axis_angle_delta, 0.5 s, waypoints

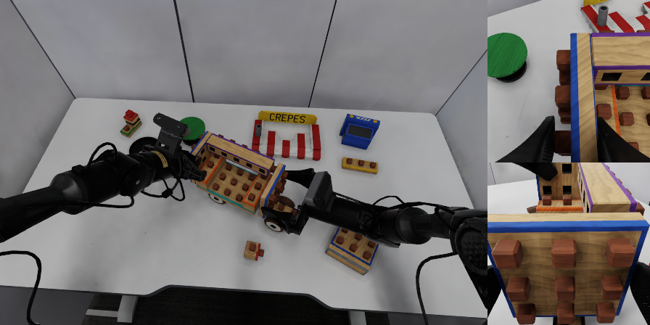R 331 -59 127, 39 89 -24, 92 -40 0, 95. L 390 139 153, 65 -28 -71, -40 -92 0, 27. Camera 20 -8 695, 56 4 -83, 7 -100 0

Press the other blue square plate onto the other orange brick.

right position: 0.3 0.3 0.2; rotation: -0.20 -0.92 0.33 0.5; gripper: 5.4
left position: -0.1 -0.2 0.0; rotation: 0.82 0.57 -0.05 0.1; gripper: 0.0
